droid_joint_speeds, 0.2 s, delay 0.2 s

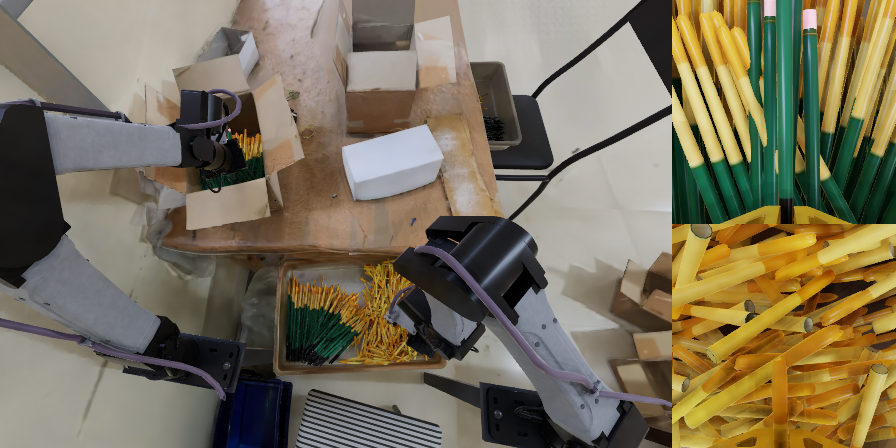R joints 52 149 30 36 -1 -15, 124 -141 -125, 5 12 -99, 91 -40 0, 4. L joints 0 108 57 -9 -12 -20, 423 348 114, 49 22 -84, 40 -92 -1, 3. Camera 54 -3 653, 40 13 -91, 15 -99 -8

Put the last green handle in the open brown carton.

[0.01, 0.00, 0.01, 0.00, 0.00, -0.01, 1.00, 0.00, 0.00, 0.00, 0.00, 0.00, 0.00, 1.00]
